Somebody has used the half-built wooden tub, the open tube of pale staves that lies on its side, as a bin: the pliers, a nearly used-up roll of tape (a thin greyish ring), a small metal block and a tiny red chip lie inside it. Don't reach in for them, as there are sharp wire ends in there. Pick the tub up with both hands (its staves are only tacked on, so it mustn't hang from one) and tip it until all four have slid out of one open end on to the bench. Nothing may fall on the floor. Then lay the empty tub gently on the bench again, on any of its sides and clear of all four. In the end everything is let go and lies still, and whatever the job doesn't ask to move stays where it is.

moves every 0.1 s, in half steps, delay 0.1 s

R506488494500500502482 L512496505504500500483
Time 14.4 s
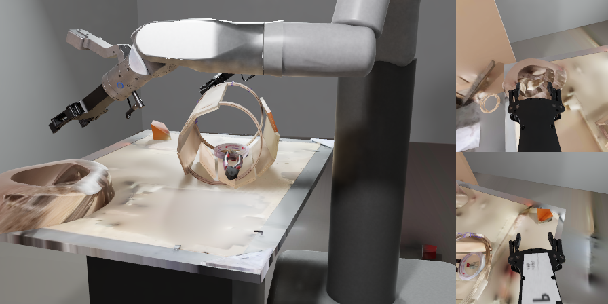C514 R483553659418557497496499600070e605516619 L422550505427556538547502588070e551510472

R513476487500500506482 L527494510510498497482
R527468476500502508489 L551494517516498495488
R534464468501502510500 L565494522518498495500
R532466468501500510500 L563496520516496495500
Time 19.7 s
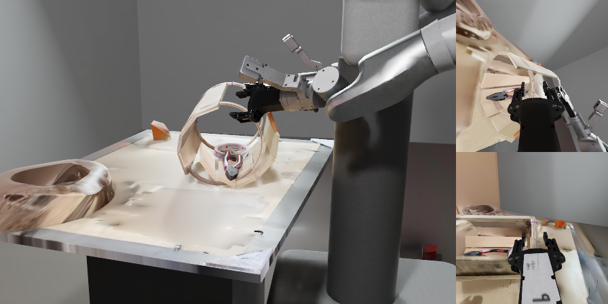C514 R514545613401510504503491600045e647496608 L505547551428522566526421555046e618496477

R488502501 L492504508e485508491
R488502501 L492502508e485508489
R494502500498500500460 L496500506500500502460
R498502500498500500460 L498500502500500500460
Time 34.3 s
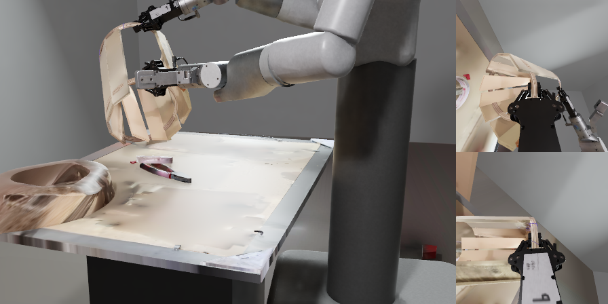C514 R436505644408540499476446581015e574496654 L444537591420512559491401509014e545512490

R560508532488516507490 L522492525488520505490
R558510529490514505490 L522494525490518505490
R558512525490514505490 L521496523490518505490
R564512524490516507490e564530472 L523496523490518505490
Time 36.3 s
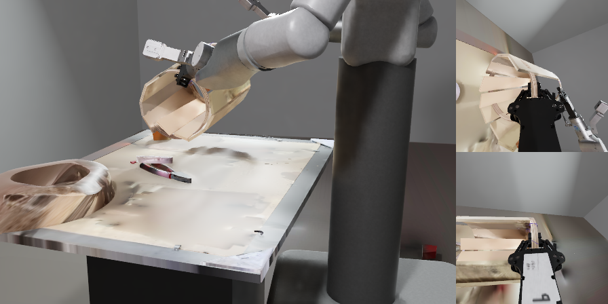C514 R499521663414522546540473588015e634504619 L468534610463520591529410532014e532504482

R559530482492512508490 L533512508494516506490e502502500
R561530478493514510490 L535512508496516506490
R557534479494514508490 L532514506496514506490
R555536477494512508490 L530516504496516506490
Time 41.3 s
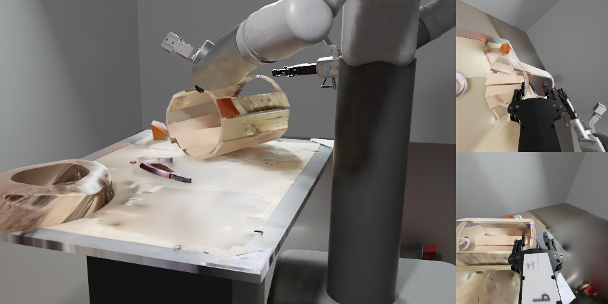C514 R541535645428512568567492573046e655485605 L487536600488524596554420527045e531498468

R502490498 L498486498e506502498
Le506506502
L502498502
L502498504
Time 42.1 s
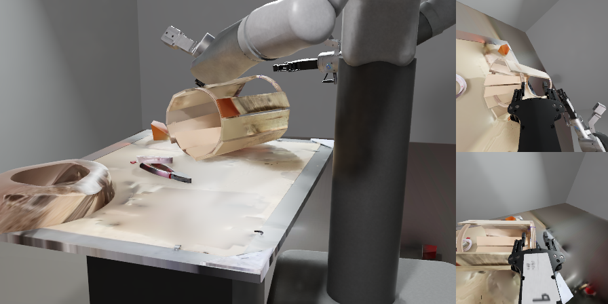C514 R542533644427513568567492574046e656483606 L487533599488524596554420527045e532498467

hold
hold
hold
hold
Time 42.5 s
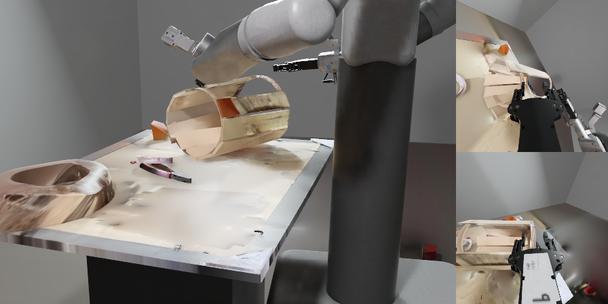C514 R542533644427513568567492574046e656483606 L487533599488524596555420527045e532498467

hold
hold
hold
hold
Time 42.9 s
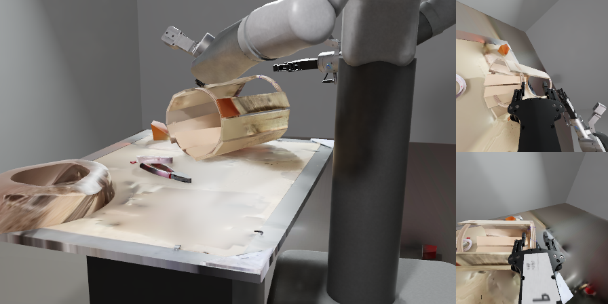C514 R542533644427513568567492574046e656483606 L487533599488524596555420527045e532498467

hold
hold
hold
hold
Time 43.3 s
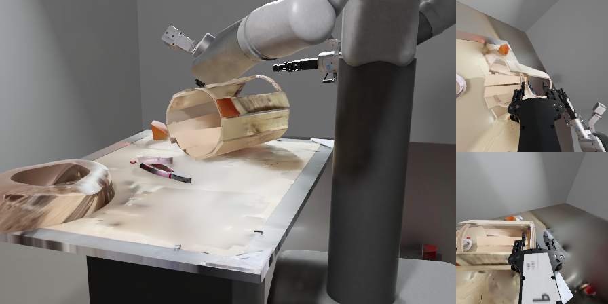C514 R542533644427513568567492574046e656483606 L487533599488524596555420527045e532498467

done
